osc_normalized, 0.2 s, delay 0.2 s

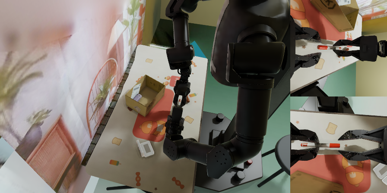R 186 -23 44, 0 21 -98, 100 0 0, 15. L 185 63 48, 0 -83 -56, -100 0 0, 34. Camera 184 748 1093, 16 -59 -79, -97 -25 0

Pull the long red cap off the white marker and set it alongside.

[0.000, 0.000, 0.000, 0.000, 0.000, 0.000, 1.00, 0.008, -0.027, -0.017, 0.000, 0.000, 0.000, 0.26]
